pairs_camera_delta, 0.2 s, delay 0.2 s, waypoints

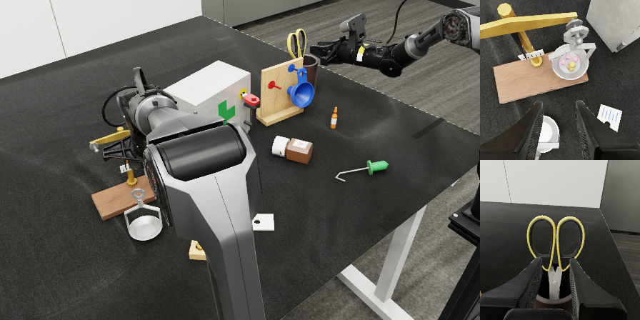R 218 -316 1202, -74 -31 60, 67 -48 57, 28. L -174 -3 842, -15 33 93, 96 -19 22, 32. Camera 685, -1 -77 -64

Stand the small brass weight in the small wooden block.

R: position x=-1 y=-1 z=+0 rotation rx=-0.3 ry=-0.5 rz=-0.1 grip=+1 | L: position x=+4 y=-3 z=+39 rotation rx=+0.3 ry=-0.1 rz=+0.5 grip=+1
